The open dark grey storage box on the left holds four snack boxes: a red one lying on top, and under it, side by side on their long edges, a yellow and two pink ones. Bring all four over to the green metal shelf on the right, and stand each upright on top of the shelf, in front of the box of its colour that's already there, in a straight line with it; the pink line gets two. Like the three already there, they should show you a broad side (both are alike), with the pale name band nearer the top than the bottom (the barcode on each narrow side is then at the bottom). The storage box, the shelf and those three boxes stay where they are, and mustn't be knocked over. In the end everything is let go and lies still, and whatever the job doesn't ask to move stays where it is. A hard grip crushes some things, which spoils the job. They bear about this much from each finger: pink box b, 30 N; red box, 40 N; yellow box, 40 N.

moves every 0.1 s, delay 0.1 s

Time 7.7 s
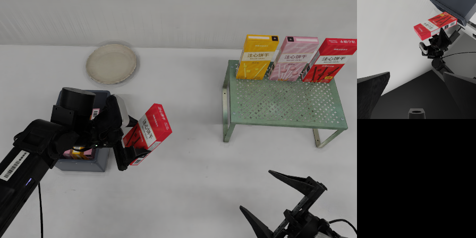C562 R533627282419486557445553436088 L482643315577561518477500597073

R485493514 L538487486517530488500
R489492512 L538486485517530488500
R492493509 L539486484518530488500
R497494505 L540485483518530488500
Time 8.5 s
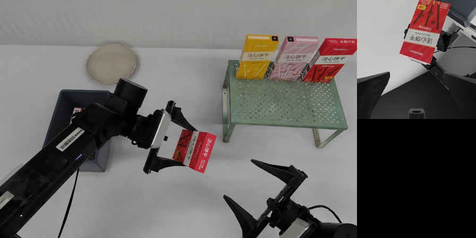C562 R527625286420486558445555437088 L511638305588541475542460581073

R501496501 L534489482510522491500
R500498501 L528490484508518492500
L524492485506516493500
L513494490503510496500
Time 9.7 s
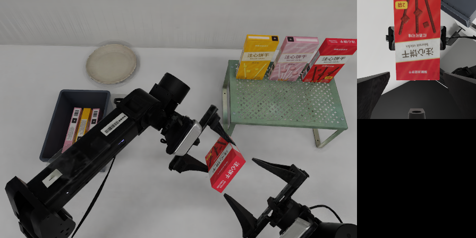C562 R527625287420485558444555438088 L524635300582537456557445560073

hold
hold
R498500501
R495500503501499501500
R495500503
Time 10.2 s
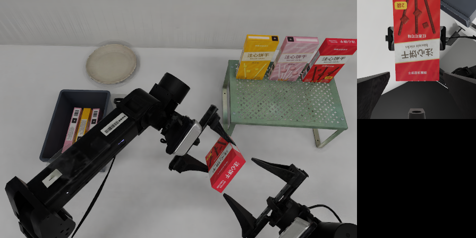C562 R527624287420485558444555438088 L524635299582537456557444560073

R495500503
R495500503
R496501503
R496499503
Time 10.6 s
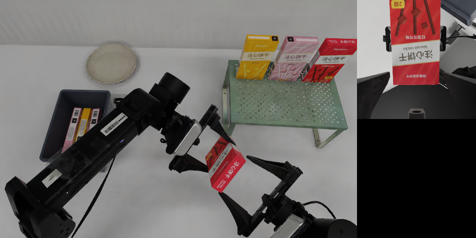C562 R525625288420484558444555438088 L524635299582537456557444560073

R495498504
R495498504
R495499504
R495498504
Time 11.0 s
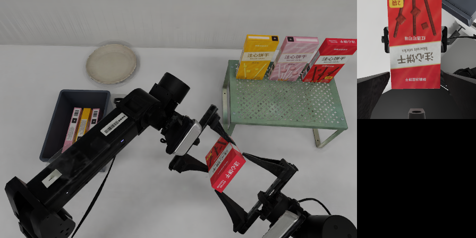C562 R522624290420484557444555438088 L524635299582537456557444560073

R496498503
R496498503
R495499504
R496499504
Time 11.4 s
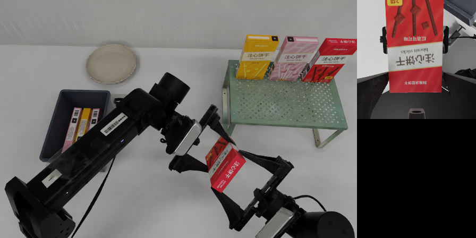C562 R521624291420484558444555438088 L524635299582537456557444560073

R498498502
hold
hold
hold
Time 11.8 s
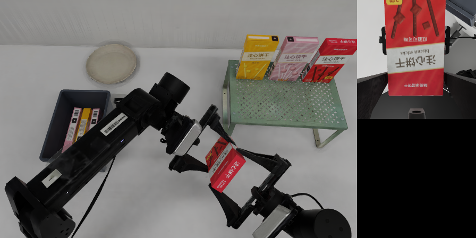C562 R520623292420484558444555438088 L524635299582537456557444560073

hold
R500500500501500500494
R500500500501500500494
R500501500500500500488
R500502500500500500488
R500502500500500500488
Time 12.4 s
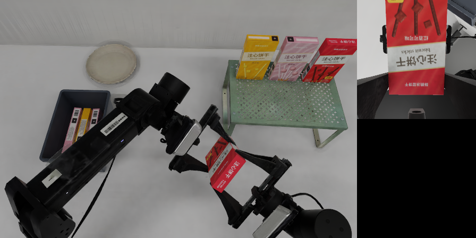C562 R520623292420483557444556439077 L524635299582537456557444560073

R500502500499500499490
R500502500499500499492
R500502500499500499493
R500502500499500500494
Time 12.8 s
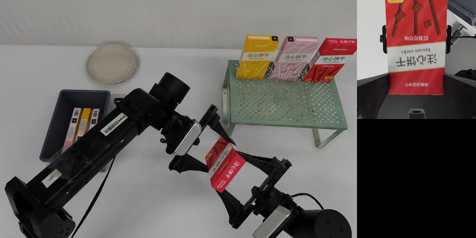C562 R520623292420483558444556439074 L524635299582537456557444560073

R500502500499500500494
R500502500500500500504
hold
hold
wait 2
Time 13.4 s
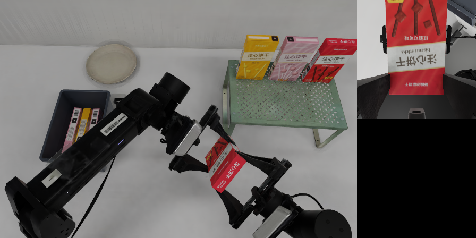C562 R520623292420483558444556439074 L524635299582537456557444560073

L500500500500500500515
L500500500499500500515
L500500500500500500509
R500496499
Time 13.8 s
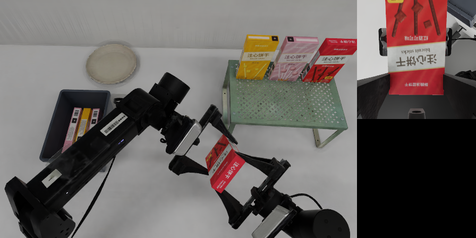C562 R520624292420484558444555438074 L524635299582537456557445560086

R500495499
R500496499
R500496499
R505498497 L495498503
R509500495 L490496506
R510504495 L486497507
R510507495 L487501506
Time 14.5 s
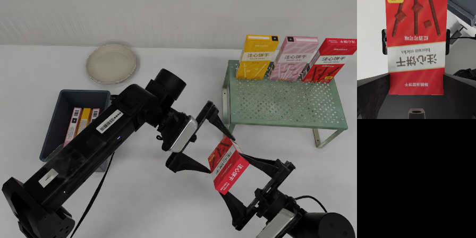C562 R523624290420483558444556439074 L521632301583536457556444560087

R506504497 L492502503
R502502499 L497503500
L500504499
L501504500
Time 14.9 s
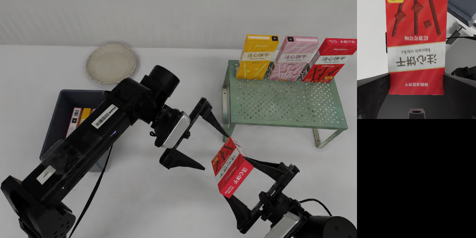C562 R524625289420483557444556439074 L519632302582536456557444560087

L500504500
L500504500
L500504500
L500503500
hold
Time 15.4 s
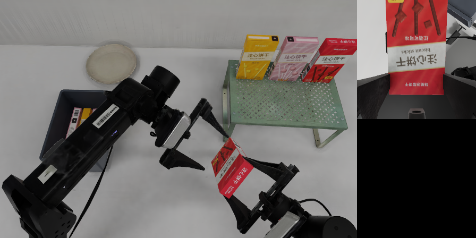C562 R524626290420483557444556438074 L519632302582537456557444560087

hold
R507498504498502501500 L491504503497495503494
R514497509497505502500 L482506506494490505494
R519496513495507502500 L471505511493484507488
R522495516494508503500 L467504513492481508488
R527495519493510504500 L462506515490477511488
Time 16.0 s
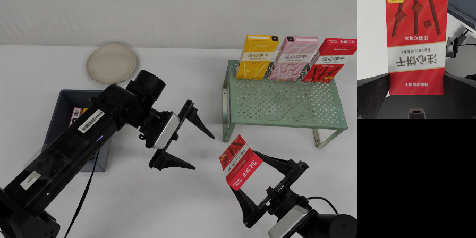C562 R531624295426484566437551441074 L510635304585539466550455574072

R531495522491511505500 L460508516488474512488
R536495525490513506500 L459509516487473512488
R538495526489514507500 L460508515487473512488
R540495528488514507500 L461508515486472513488
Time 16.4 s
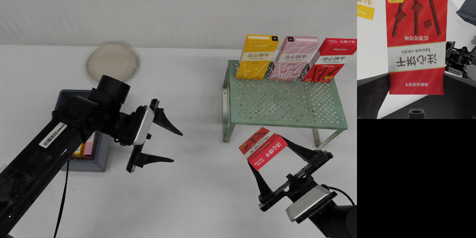C562 R545622304441488579424540449074 L494639308586549487528475593055

R540494528488515507500 L462508514486472513488
R540495528489515507500 L462508513486472513488
R541496528489516507500 L462508512486472513488
R542496529488516507500 L462508512486472512488
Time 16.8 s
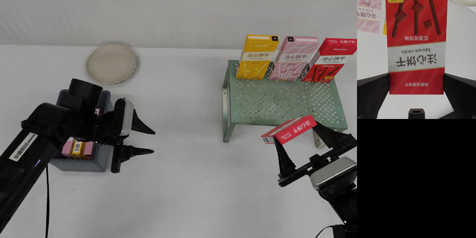C562 R561619316459495591412526461074 L480641313578562506497495600037

R542495528488516507500 L462508512486472512490
R542495528488517506500 L461509511486472513494
R542496528488517506500 L461507511487472513500
R542497529489516506500 L460505511488472513500
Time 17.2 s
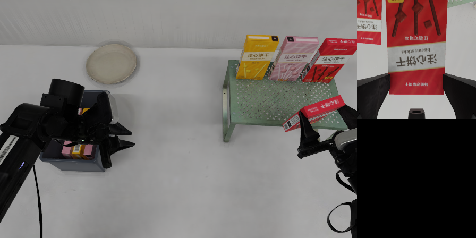C562 R575617326476506597404515476074 L468645316565574516467509594027

R542498529489516507500 L459505511488472513500
R539500532490515506500 L458507512487472513500
R536501534491514505500 L457507512487472513500
R529505536493511504500 L456507511487471513500
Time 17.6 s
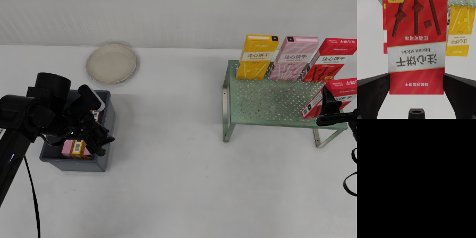C562 R592616340497519598400504496074 L452648320542588521432516572027

R525507537494509503500 L454507511488471513500
R517508536496506502500 L453509511488472513500
R512508533498504502500 L452511511487472513500
R506507528 L458520510487473513500
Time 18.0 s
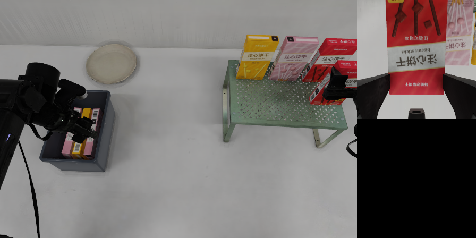C562 R600619353505525597400500505074 L436652325521597516410513541027

R504505525 L463527510488475513500
R502502519 L475532509490479511500
R501501516 L483534508492481509500
R500500509 L492528507495486507500
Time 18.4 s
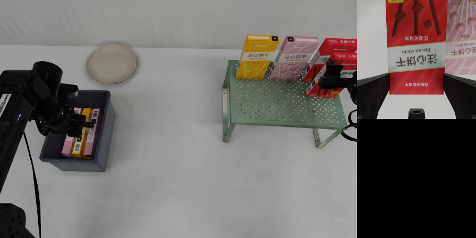C562 R601622361506526597400499506074 L427664327506600503401505514027

R500499505 L495522506497490506500
R500498503 L497510505500495504500
R500499502 L496503504501498502500
R500499502 L497499503
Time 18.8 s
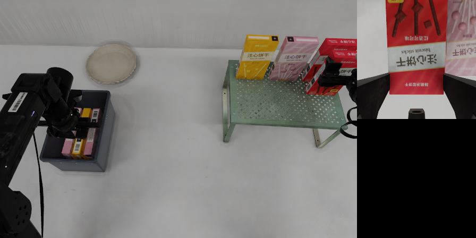C562 R601622361506525597400500506074 L427670328503600499400503506027

R500499502 L497499503
R500500502 L496499503
L496499503
L497499502
